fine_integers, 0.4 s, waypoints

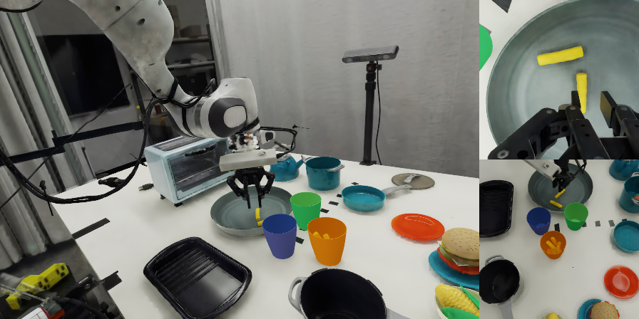R 631 26 53, 0 0 -100, -66 75 0, 28. Camera 186 -450 414, 62 71 -32, 70 -69 -16
63052,2586,5317,11132,-29344,-38,2774

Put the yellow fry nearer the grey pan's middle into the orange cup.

63628,2552,2479,11508,-29260,57,2851
